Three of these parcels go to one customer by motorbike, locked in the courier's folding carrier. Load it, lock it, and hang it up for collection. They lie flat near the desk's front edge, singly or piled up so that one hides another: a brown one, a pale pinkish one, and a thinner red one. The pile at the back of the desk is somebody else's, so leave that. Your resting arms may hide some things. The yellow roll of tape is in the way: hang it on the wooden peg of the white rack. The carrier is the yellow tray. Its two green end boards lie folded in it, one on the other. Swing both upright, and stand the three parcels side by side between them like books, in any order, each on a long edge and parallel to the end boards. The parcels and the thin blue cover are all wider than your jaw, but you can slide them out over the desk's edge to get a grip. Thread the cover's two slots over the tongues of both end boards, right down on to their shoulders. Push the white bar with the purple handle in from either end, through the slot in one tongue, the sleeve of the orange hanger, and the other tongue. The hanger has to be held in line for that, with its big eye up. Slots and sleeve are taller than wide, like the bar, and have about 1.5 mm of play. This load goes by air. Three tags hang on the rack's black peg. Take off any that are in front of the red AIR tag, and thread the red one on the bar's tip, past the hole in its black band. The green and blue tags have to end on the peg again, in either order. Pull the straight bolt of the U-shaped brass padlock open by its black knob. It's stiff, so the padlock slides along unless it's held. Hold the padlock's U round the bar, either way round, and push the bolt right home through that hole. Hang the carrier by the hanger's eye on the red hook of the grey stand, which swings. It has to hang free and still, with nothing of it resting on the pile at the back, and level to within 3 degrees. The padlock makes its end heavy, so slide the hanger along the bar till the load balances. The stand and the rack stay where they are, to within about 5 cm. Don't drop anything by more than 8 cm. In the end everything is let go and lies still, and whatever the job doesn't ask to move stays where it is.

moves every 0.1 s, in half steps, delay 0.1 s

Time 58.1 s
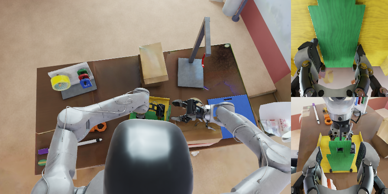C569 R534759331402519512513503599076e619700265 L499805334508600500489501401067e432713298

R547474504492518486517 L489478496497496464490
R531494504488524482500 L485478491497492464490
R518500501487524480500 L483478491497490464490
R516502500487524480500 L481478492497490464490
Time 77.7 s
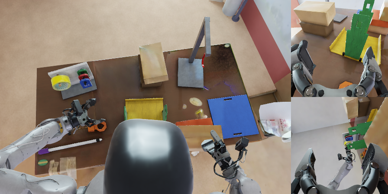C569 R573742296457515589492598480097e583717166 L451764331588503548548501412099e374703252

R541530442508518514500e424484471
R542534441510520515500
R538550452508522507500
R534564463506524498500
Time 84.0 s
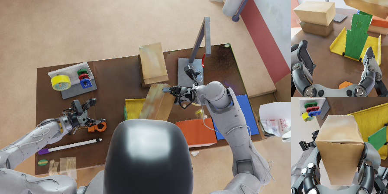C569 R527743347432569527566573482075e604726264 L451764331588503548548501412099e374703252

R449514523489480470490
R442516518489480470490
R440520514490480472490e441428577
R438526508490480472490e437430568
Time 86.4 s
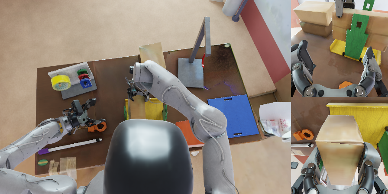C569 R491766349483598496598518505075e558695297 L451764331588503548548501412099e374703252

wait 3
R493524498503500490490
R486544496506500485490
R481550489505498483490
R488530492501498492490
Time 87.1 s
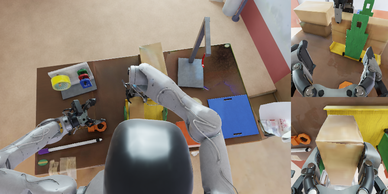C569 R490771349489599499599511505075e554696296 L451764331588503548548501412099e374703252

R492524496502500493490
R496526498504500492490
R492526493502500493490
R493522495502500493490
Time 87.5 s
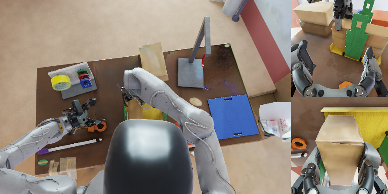C569 R488776348495600501600505506075e549698295 L451764331588503548548501412099e374703252

R496518498502500493490e478496497
R495516497e479494496
R498512501503500495490
R498512501502500493490
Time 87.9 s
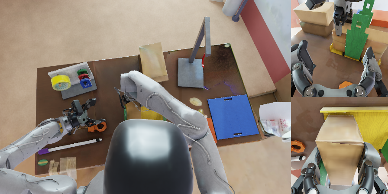C569 R487780348498600502600502505075e545698294 L451764331588503548548501412099e374703252

R496512498
R498508497
R502504499
hold
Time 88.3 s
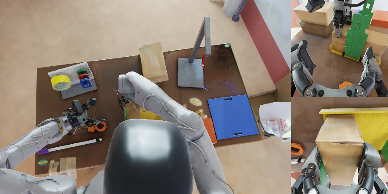C569 R486781347501600503600499506075e542699294 L451764331588503548548501412099e374703252

hold
R500502500502500499514
R500502500502500499509
R500502500500500500506
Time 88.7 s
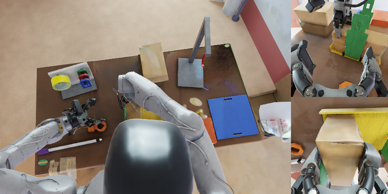C569 R486781348501600503600499506084e542699294 L451764331588503548548501412099e374703252

hold
hold
hold
R502454499
R502406499
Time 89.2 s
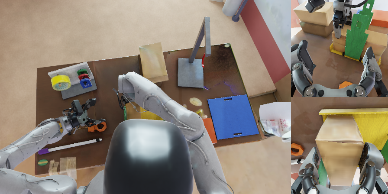C569 R486779346501600502600499506084e544696294 L451764331588503548548501412099e374703252

R505380506
R509380505503496500500
R540404486498484504500
R569426471495472507500
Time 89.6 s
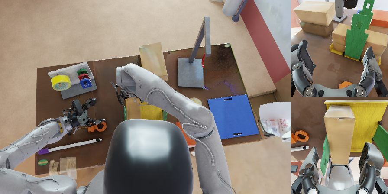C569 R487760345500600501600500509084e550686296 L451764331588503548548501412099e374703252

R582458468493472508500e605446501
R574476472495476507500e589454493
R573488476497480502500
R567492475498482504500
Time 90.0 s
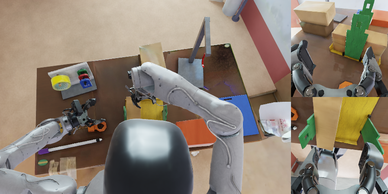C569 R501752338495600496596505529084e568676296 L451764331588503548548501412099e374703252

R570498473499482506500
R573500473499482506500
R550498483500490503500e546476481
R548504487504496502500e547476478
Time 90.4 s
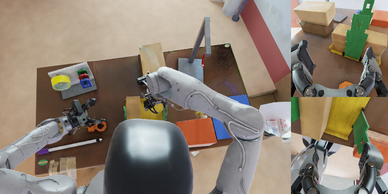C569 R514752332492599494590510541084e585674292 L451764331588503548548501412099e374703252

R563510486510494503500
R575514479509494505500
R550508486505496503500
R550514489508500504500
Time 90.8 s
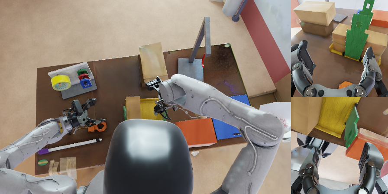C569 R524753329490599499588509546084e595672287 L451764331588503548548501412099e374703252

R558522490514502504500
R572528481515504503500
R547516488510502503500
R545518490510504503500
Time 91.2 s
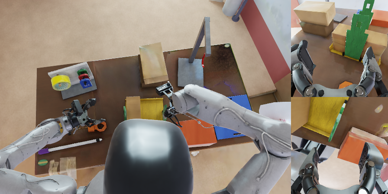C569 R536758326487599508588507546084e608675279 L451764331588503548548501412099e374703252

R556526494518506504500
R567536485519508505500
R546524487511506504500
R546524487511508504500
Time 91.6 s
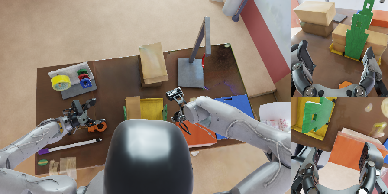C569 R545762325486597520589504544084e616677270 L451764331588503548548501412099e374703252

R555530492518508504500
R564538485517510505500
R544526488511508504500e532530444
R537522489508506504500e526526452
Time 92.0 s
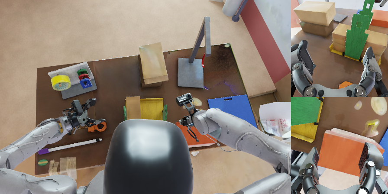C569 R555768324484593532591501541084e624681260 L451764331588503548548501412099e374703252

R532518492509506505500
R534520491508506504500
R528516493507504502500
R522512493506504501500
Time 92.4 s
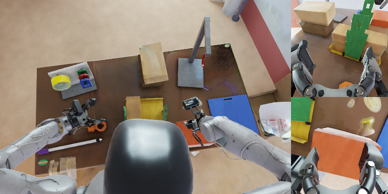C569 R561771323483590539593501538084e628685251 L451764331588503548548501412099e374703252

R518510494
R515510496504502502500
R514508499
R515508496503504500500
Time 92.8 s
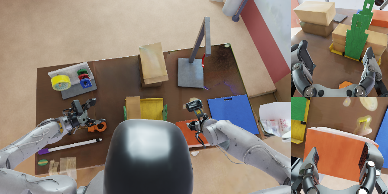C569 R564773323483589542593500537084e629686247 L451764331588503548548501412099e374703252

R513506497506504501500
R509506495
R506504495
hold
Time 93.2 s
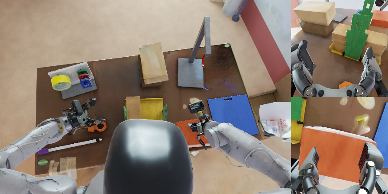C569 R566774322483588545594500535084e630687245 L451764331588503548548501412099e374703252

hold
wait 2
Re502526486
Re502552473
R499504496e500564467
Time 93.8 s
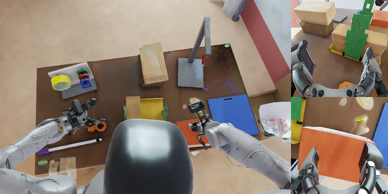C569 R567773323484588545593499536084e630690243 L451764331588503548548501412099e374703252

R499508493e497564467
R498510491e492566468
R498510491e488570469
R495510491e482570468
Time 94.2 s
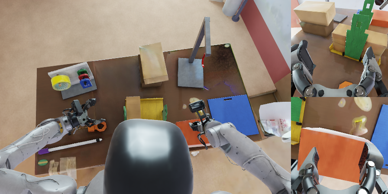C569 R567773323484587546593498536084e629703237 L451764331588503548548501412099e374703252

R495510491e479570471
R495508494e475568471
R493506495e472568474
R493504498e476550483
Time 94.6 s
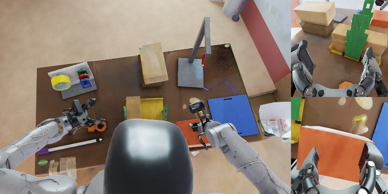C569 R567774322484588545593498536084e625715231 L451764331588503548548501412099e374703252

R493502498
hold
hold
hold
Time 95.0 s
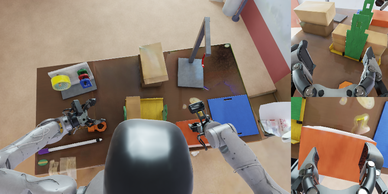C569 R567774322484588545594500535084e622721230 L451764331588503548548501412099e374703252

R492504529494504499486
R485510558490508497486
R476504573494508499492
R476510570494508499500
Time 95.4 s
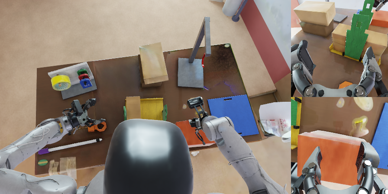C569 R566776328487590541595499532071e618726237 L451764331588503548548501412099e374703252

R478522569492508499500e462512581
R480518549493506501500e478496563
R493534521
R501556502
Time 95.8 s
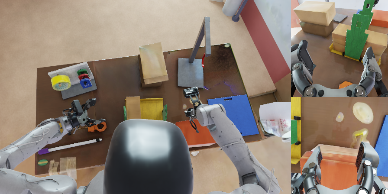C569 R562780339489592537596500527071e612729249 L451764331588503548548501412099e374703252

R501552489
R503524472
R506504462e525480477
R509502460e530476476
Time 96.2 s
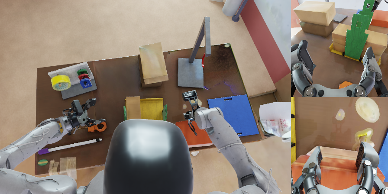C569 R562787336489592537596501527071e612730247 L451764331588503548548501412099e374703252

R511502476
R507504479
R505502478
R505502478
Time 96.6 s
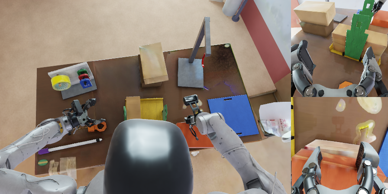C569 R564787331489592537596500527071e616727243 L451764331588503548548501412099e374703252

R506502482
R505502483
R505502483
R505502483
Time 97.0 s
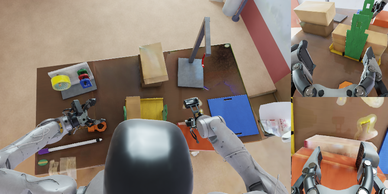C569 R564787328489592537596500527071e618726241 L451764331588503548548501412099e374703252

R506502485
R505502491
R503502495
hold
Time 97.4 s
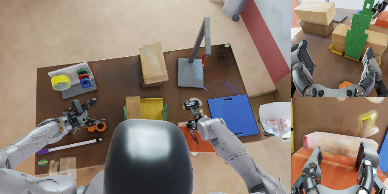C569 R565787326489592537596500527071e619725239 L451764331588503548548501412099e374703252

hold
hold
R499470506501508507500
R497438512504514515500
R497436510509520521500
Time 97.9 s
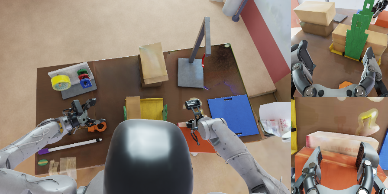C569 R564782327486591538597506522071e620724238 L451764331588503548548501412099e374703252

R497454500507524525500
R498468488505524526500
R498470488505524526500
R500472484505526526500
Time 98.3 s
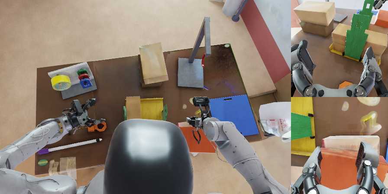C569 R563774326477586545597522508071e622722232 L451764331588503548548501412099e374703252

R500472484505526526500
R499476480505524526500
R501478479505524526500
R503482472505526526500
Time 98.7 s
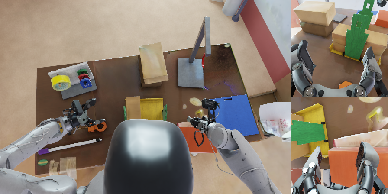C569 R563767323469578554591541492071e623720221 L451764331588503548548501412099e374703252

R504484469505526529500
R503490459505526529500
R508492455505526529500
R510498449505526529500
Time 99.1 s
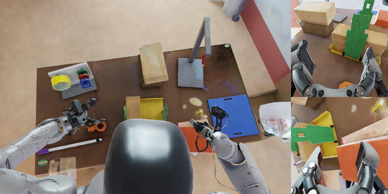C569 R564763317465568564578559479071e617722204 L451764331588503548548501412099e374703252

R517502444505528529500
R519510434505528529500
R525514429507526528500
R519516449502518519500
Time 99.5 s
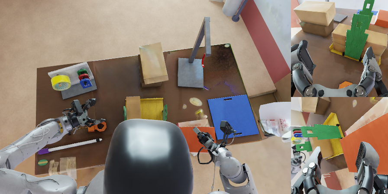C569 R567763304464555575557577472071e601722181 L451764331588503548548501412099e374703252

R521520450501518517500
R524516443508520519500
R526524446504520518500
R526530446505522519500
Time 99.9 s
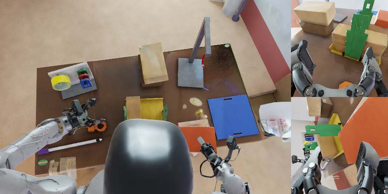C569 R570766295466548581546584469071e589718168 L451764331588503548548501412099e374703252

R527530443511524524500
R519528457504516515500
R518530465507518515500
R520528467516522520500
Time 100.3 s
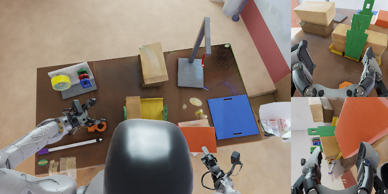C569 R575770286471536589529592473071e576714162 L451764331588503548548501412099e374703252

R523550464517526522500
R520550474522524521500
R517550486522524521500
R516550495523524520500
